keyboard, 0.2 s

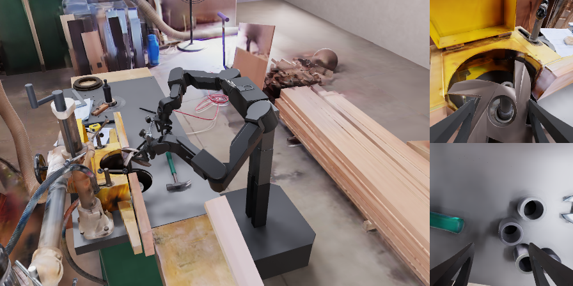R -299 1149 1778, -20 97 -12, -48 1 88, 65. L -370 1058 1459, -90 43 9, 10 0 99, 66. Base. Camera 1249, 0 56 83, 100 0 0

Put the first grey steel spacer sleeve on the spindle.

R> d1 w2 q1 L> a11 f5 s1 x41
